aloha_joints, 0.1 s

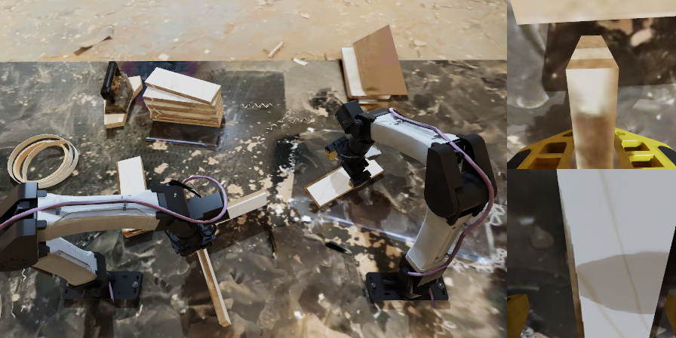R joints 20 107 75 -54 -2 81, 331 -271 58, 6 6 -100, -87 -48 -8, 94. L joints -70 90 60 -58 3 -93, 84 140 80, -2 -6 -100, 39 -92 5, 16. Camera -155 -11 859, 52 1 -85, 1 -100 -1
[-1.229, 1.568, 1.055, -1.012, 0.044, -1.628, 0.17, 0.354, 1.868, 1.315, -0.943, -0.037, 1.419, 0.99]

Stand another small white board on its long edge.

[-1.237, 1.555, 1.036, -1.061, 0.015, -1.655, 0.00, 0.341, 1.901, 1.329, -1.011, -0.002, 1.429, 1.00]
